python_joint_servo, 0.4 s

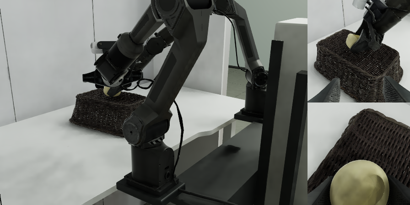R joints 39 112 -71 -1 9 1, 402 15 123, 53 44 -73, 62 -79 -3, 56. L joints -4 62 -16 75 -40 -51, 253 153 213, 65 -65 -39, -70 -71 1, 48. Camera -453 844 470, 59 -74 -31, -78 -63 0
right.servo_j([0.675, 1.959, -1.246, -0.013, 0.161, 0.013])
right.gripper.move(0.056)
left.servo_j([-0.063, 1.080, -0.281, 1.300, -0.700, -0.895])
left.gripper.move(0.048)

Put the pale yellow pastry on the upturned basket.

right.servo_j([0.675, 1.958, -1.253, -0.002, 0.179, 0.001])
right.gripper.move(0.082)
